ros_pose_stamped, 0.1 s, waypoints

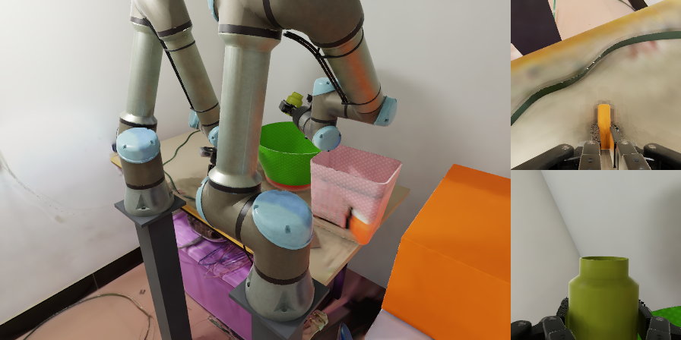R 525 98 328, 58 82 0, 74 -53 -42, 61. L 268 283 15, -33 16 -93, 44 90 0, 12. Camera -395 -537 670, 66 58 -48, 66 -75 0
right_pose: {position: {x: 0.5249, y: 0.0982, z: 0.3282}, orientation: {x: -0.684, y: -0.183, z: -0.543, w: 0.452}}
right_gripper: {position: 0.0606}
left_pose: {position: {x: 0.2681, y: 0.2832, z: 0.0147}, orientation: {x: -0.224, y: -0.956, z: -0.042, w: 0.184}}
left_gripper: {position: 0.0119}

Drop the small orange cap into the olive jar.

right_pose: {position: {x: 0.5247, y: 0.0983, z: 0.3282}, orientation: {x: -0.696, y: -0.124, z: -0.504, w: 0.496}}
right_gripper: {position: 0.0206}
left_pose: {position: {x: 0.2681, y: 0.2835, z: 0.0142}, orientation: {x: -0.216, y: -0.958, z: -0.041, w: 0.185}}
left_gripper: {position: 0.0000}
